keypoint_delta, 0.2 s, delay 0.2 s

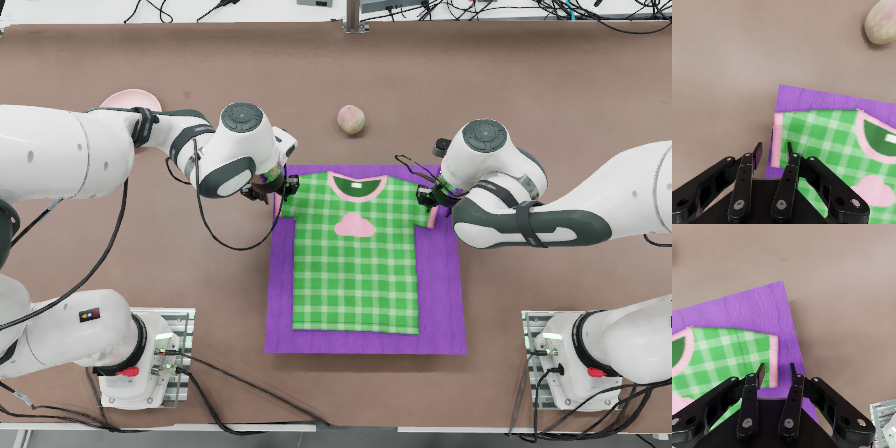R 237 935 345, 1 100 1, 96 0 -29, 45. L -168 937 381, 1 100 0, 99 -1 14, 44. Camera 1042, -2 95 32, 100 2 0

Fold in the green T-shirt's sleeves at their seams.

R498502500503500497495500500 L499500499503500501494499500
